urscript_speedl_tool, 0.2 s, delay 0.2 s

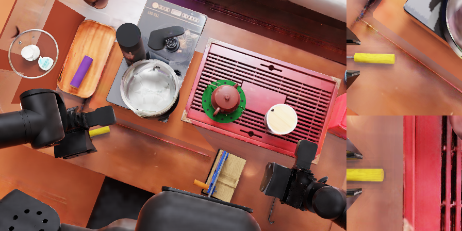R 331 1232 -7, 3 99 10, 95 0 -31, 42. L -264 1192 138, 10 99 3, 24 1 -97, 39. Camera 1252, 0 99 16, 100 0 0

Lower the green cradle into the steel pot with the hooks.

speedl(in_tool([0.000, -0.002, -0.001, 0.00, 0.00, 0.00]), a=5) # right
rq_move(153) # right
speedl(in_tool([0.000, 0.000, 0.000, 0.00, 0.00, 0.00]), a=5) # left
rq_move(157) # left
